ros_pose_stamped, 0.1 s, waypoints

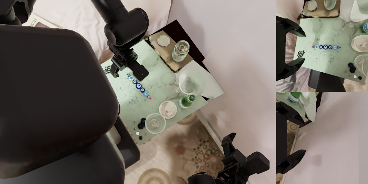R 469 -337 159, 78 22 -59, 27 -96 0, 94. L 236 177 74, -1 1 -100, -98 -19 1, 84. Camera 137 -102 986, 10 17 -98, 85 -52 0
right_pose: {position: {x: 0.4685, y: -0.3373, z: 0.1595}, orientation: {x: -0.882, y: -0.121, z: -0.450, w: 0.063}}
right_gripper: {position: 0.0943}
left_pose: {position: {x: 0.2358, y: 0.1765, z: 0.0738}, orientation: {x: -0.770, y: 0.637, z: 0.005, w: 0.000}}
left_gripper: {position: 0.0843}

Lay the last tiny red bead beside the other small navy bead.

right_gripper: {position: 0.0944}
left_pose: {position: {x: 0.2384, y: 0.1750, z: 0.0795}, orientation: {x: -0.773, y: 0.634, z: 0.002, w: 0.001}}
left_gripper: {position: 0.0851}
